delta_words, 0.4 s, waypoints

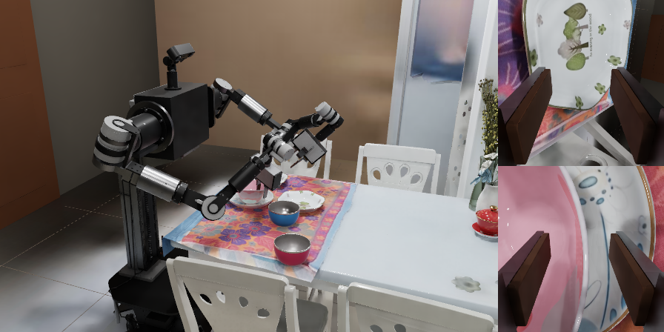R 53 768 1775, -8 92 39, 68 34 -65, 33. L 188 709 1991, -66 71 24, -67 -70 24, 33. Camera 836, 0 34 94, 100 0 0

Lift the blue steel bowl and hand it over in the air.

R right 3 up 47 near 14 tipaway 0 close 1 L down 1 away 1 tipaway 0 open 1
